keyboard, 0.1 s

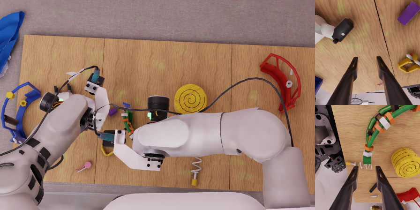R -7 902 77, -1 100 -1, 7 1 100, 25. L -165 1003 143, -6 100 -1, 92 5 -40, 28. Camera 1058, 0 98 18, 100 0 0

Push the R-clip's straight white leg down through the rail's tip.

L> f1 s5 k2 j1
